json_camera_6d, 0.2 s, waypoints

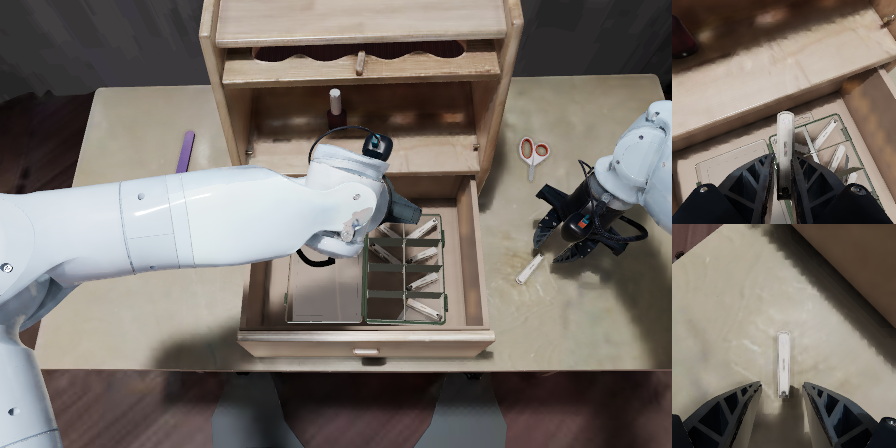R 361 40 839, -19 60 77, -73 -62 30, 30. L 58 -33 736, 22 -5 97, 93 32 -20, 13. Camera 867, -5 -39 -92
{"right": {"position": [0.361, 0.040, 0.839], "rotation": [-0.659, 0.507, -0.556, -0.728, -0.616, 0.302], "gripper": 0.030}, "left": {"position": [0.058, -0.033, 0.736], "rotation": [0.302, -0.946, -0.115, 0.927, 0.320, -0.198], "gripper": 0.013}}

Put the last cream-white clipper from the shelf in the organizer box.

{"right": {"position": [0.361, 0.040, 0.839], "rotation": [-0.659, 0.507, -0.555, -0.728, -0.616, 0.301], "gripper": 0.030}, "left": {"position": [0.058, -0.007, 0.742], "rotation": [0.434, -0.897, -0.086, 0.857, 0.440, -0.269], "gripper": 0.000}}
